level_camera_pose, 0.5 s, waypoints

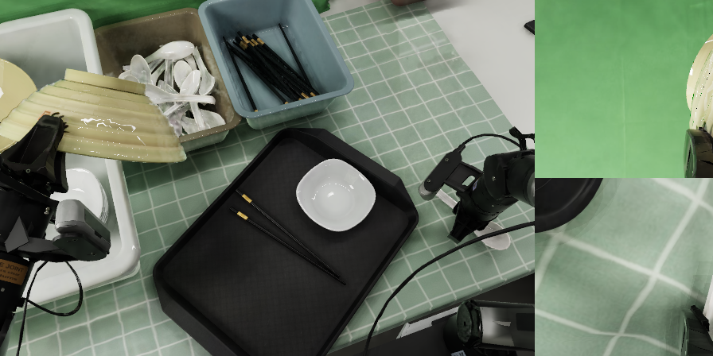R 347 732 295, 14 98 13, 65 -19 74, 18. L -219 394 251, 20 -6 98, 1 100 6, 4. Camera 749, 0 89 45, 100 0 0
R587683324514598513565481574018 L445599313520494598501600506004

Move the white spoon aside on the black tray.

R587683324514598513565481574054 L445599313520494598500600506000
